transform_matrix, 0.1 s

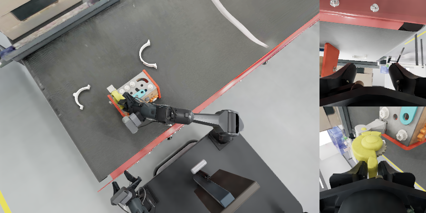R 404 51 286, 72 43 -55, -62 3 -79, 17. L 170 286 111, 87 2 -49, -6 100 -7, 54. Camera 165 47 1021, 18 -15 -97, -64 -77 1
right matrix: 0.324 -0.617 0.717 0.404 -0.902 0.027 0.431 0.051 -0.285 -0.787 -0.547 0.286; gripper: 0.017
left matrix: -0.487 -0.062 0.871 0.170 -0.091 0.996 0.020 0.286 -0.868 -0.070 -0.491 0.111; gripper: 0.054

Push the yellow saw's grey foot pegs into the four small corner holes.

right matrix: 0.317 -0.618 0.720 0.399 -0.904 0.032 0.425 0.048 -0.286 -0.786 -0.549 0.280; gripper: 0.000
left matrix: -0.450 -0.071 0.890 0.184 -0.027 0.997 0.065 0.296 -0.893 0.005 -0.450 0.120; gripper: 0.055
